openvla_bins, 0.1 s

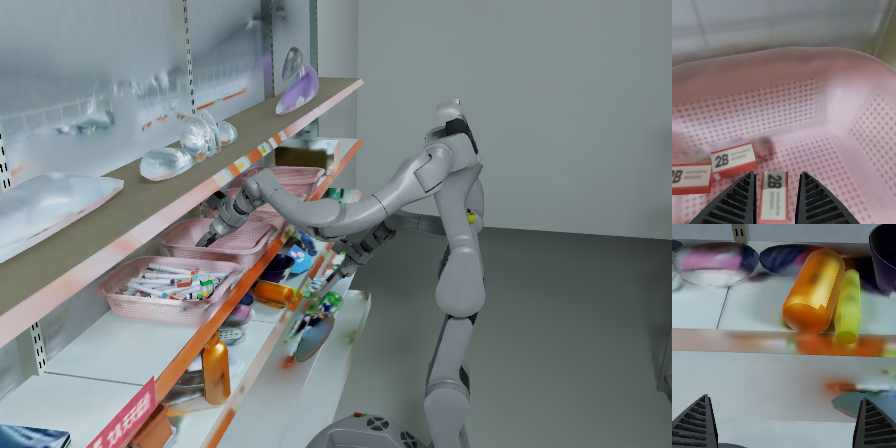R -43 247 2334, -64 67 38, 19 -34 92, 119. L -451 73 2021, -62 52 58, 51 -29 81, 35. Base. Camera 803, 0 -94 -34

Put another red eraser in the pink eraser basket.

128 128 128 128 128 128 253 139 120 120 130 128 130 76 128 128 128
